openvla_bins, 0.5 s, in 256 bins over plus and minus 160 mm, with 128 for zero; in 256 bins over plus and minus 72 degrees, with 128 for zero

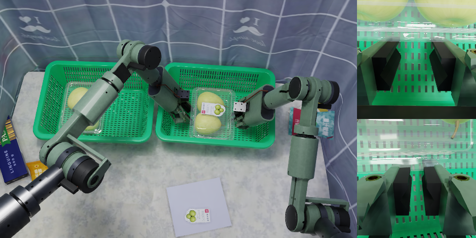R 176 -5 1269, -30 20 93, 13 -96 25, 10. L 30 -14 1277, 47 47 75, -10 87 -48, 28. Camera 1180, 0 -42 -91

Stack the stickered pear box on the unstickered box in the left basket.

124 120 110 128 128 128 40 126 120 110 128 128 128 101
